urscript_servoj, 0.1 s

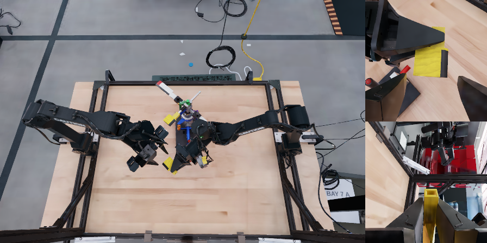R joints 1 109 65 28 -43 -95, -130 48 191, -69 69 -21, -7 22 97, 12. L joints -10 81 71 -43 9 35, -91 95 219, -26 -57 -78, -70 66 -26, 50. Camera -300 -2 1023, 40 2 -92, 1 -100 -2
servoj([0.0218, 1.9021, 1.1295, 0.4811, -0.7430, -1.6546]) # right
rq_move(217) # right
servoj([-0.1769, 1.4052, 1.2459, -0.7453, 0.1500, 0.6146]) # left
rq_move(97) # left

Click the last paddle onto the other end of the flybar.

servoj([0.0065, 1.7770, 1.1545, 0.3270, -0.7379, -1.6609]) # right
rq_move(255) # right
servoj([-0.1683, 1.3595, 1.1406, -0.5925, 0.0451, 0.4828]) # left
rq_move(131) # left
